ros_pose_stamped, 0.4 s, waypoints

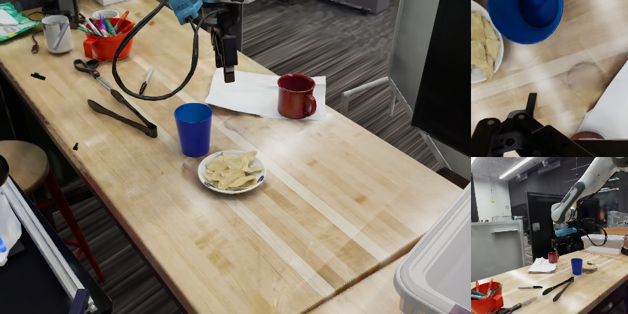R 548 -40 140, -4 -11 -99, 44 89 -12, 88. Camera -95 -855 690, 51 62 -60, 77 -64 0
pose: {position: {x: 0.5475, y: -0.0401, z: 0.1400}, orientation: {x: -0.228, y: -0.972, z: 0.059, w: 0.004}}
gripper: {position: 0.0880}

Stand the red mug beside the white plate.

pose: {position: {x: 0.6664, y: -0.0442, z: 0.1138}, orientation: {x: -0.218, y: -0.974, z: 0.059, w: 0.017}}
